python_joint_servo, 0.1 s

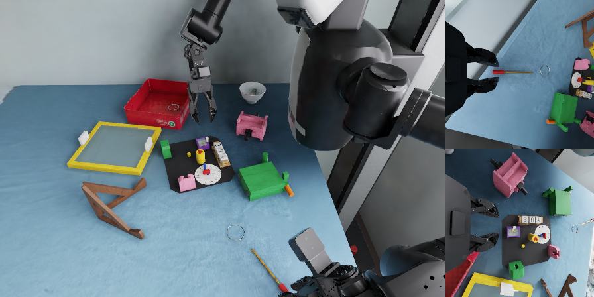R joints -134 -39 158 -113 -58 1 37, 375 -153 67, -12 39 -91, 96 29 0, 44. L joints 85 39 63 -127 17 10 -60, 155 456 25, 26 -39 -88, -84 -54 0, 29. Camera 315 703 724, -1 -73 -68, -100 1 0
right.servo_j([-2.342, -0.682, 2.764, -1.975, -1.004, 0.013, 0.648])
right.gripper.move(0.044)
left.servo_j([1.484, 0.684, 1.102, -2.213, 0.298, 0.172, -1.051])
left.gripper.move(0.029)

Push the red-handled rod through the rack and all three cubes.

left.servo_j([1.476, 0.700, 1.072, -2.210, 0.291, 0.179, -1.030])
left.gripper.move(0.028)
